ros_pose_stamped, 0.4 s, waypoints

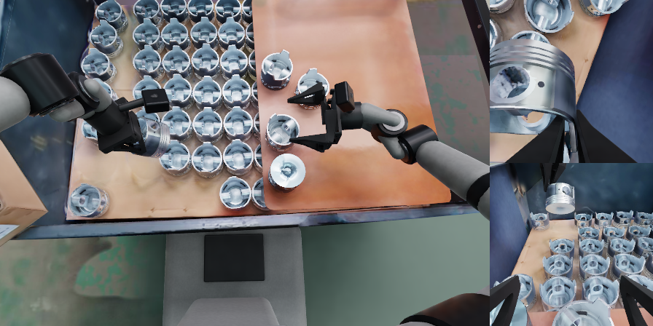R 396 -142 239, 1 99 -17, 100 -1 -3, 88. L 338 181 241, -26 -25 -93, -88 -34 34, 10. Camera 168 -23 810, 23 -2 -97, -2 -100 2
right_pose: {position: {x: 0.3962, y: -0.1420, z: 0.2390}, orientation: {x: -0.552, y: -0.530, z: -0.450, w: 0.460}}
right_gripper: {position: 0.0883}
left_pose: {position: {x: 0.3382, y: 0.1806, z: 0.2412}, orientation: {x: 0.819, y: -0.543, z: -0.038, w: 0.180}}
left_gripper: {position: 0.0098}

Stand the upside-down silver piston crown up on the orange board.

right_pose: {position: {x: 0.3891, y: -0.1244, z: 0.2540}, orientation: {x: -0.525, y: -0.514, z: -0.479, w: 0.480}}
right_gripper: {position: 0.0900}
left_pose: {position: {x: 0.3425, y: 0.0766, z: 0.2792}, orientation: {x: 0.755, y: -0.546, z: 0.093, w: 0.351}}
left_gripper: {position: 0.0000}
